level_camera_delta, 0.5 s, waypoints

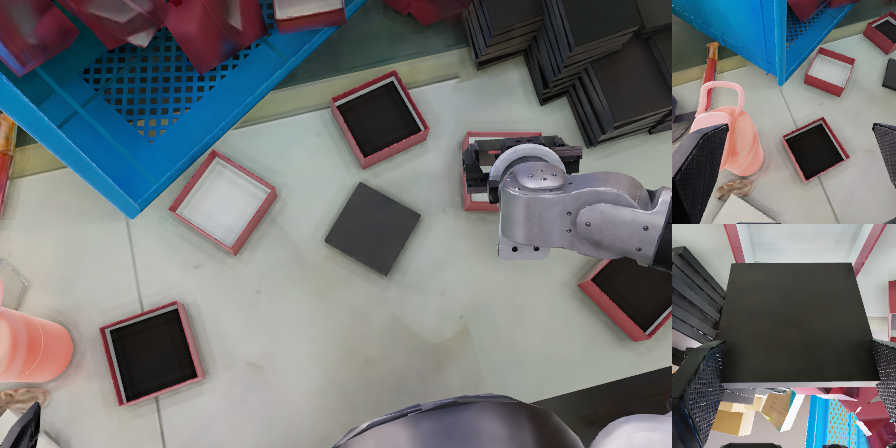R 188 614 249, 13 78 61, -99 16 0, 74. L -252 449 -7, 11 58 81, 99 -1 -13, 82. Camera 714, 0 96 26, 100 0 0

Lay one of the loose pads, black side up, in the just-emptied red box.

R493505504504501501496 L500500500500500500500
